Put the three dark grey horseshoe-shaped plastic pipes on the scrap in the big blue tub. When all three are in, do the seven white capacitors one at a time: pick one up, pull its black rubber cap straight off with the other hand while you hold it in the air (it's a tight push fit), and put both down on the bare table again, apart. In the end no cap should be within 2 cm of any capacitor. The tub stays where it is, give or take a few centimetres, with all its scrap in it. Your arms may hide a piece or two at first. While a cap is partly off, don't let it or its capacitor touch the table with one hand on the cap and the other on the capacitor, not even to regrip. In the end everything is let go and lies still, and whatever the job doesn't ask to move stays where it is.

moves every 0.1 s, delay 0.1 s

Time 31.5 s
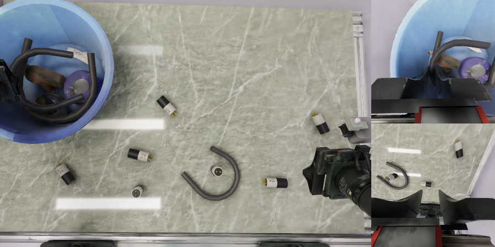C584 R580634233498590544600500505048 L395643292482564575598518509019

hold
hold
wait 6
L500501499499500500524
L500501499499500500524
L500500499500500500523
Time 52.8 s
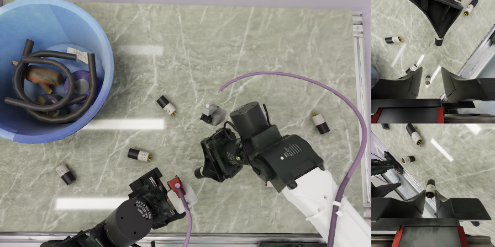C584 R518647230437577490568561541027 L494636226557574537557498418056

R471457503487504525490 L528500516506503492500
R480464506493502519490 L519493511505502493500
R488473507497501513490 L512489508505501493500
R492478507499500510490 L509489505504501494500
R493481507500500509490 L507491504503501495500
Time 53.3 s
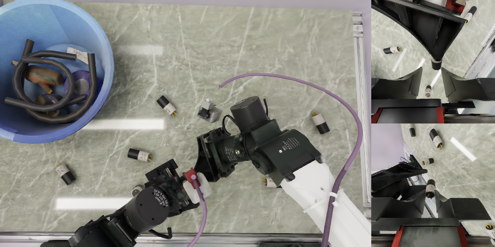C584 R510639228423562483557578527027 L501639229560570538555499416056

R493481508501500509490 L506492503502501496500
R494484507501499508490 L505493502502501497500
R496489504501499505490 L503495501
R498495501500499503490 L502496501
L501497500
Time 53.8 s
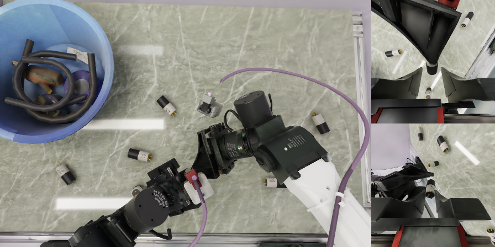C584 R508635231419556484551581527027 L503638230563567539554498416056

R500502498 L500498500
R501503499
R501503499
R501503499
R501503499
R501503499
R501503499
R501503499
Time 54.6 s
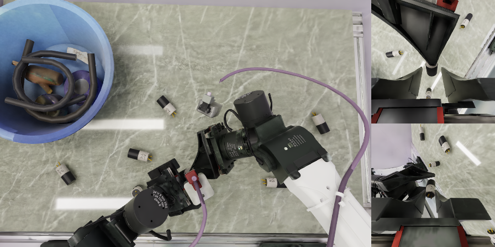C584 R508634230418555484550582527027 L503637230563567539554499416056

R501502499
R501502499 L499500499499499500460
R501502499 L499501499499499499460
R501502499 L499501499499499499460
R501502499 L499501499499499500471
R501502499 L499501499499499500471
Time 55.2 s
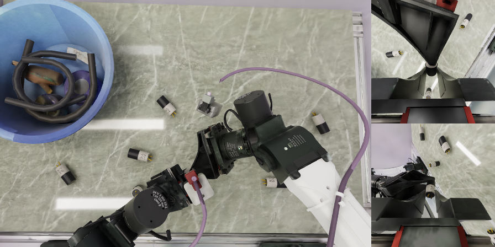C584 R508634230418555484550582527027 L503637230563567539554498416031

R501502499 L499501500499499500471
R502501500
R503500501
R505498502
R507496503
R509494505
R511492507
R514489510 L498501501
R515488512 L497502500
